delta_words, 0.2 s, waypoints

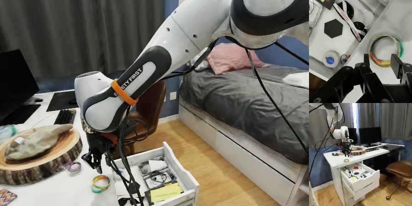R -195 457 473, 1 100 -2, -55 -1 -83, 39. Camera 531, -1 40 92, 100 2 0

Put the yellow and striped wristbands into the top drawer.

R left 9 down 4 away 8 tipaway 1 ccw 1 open 1
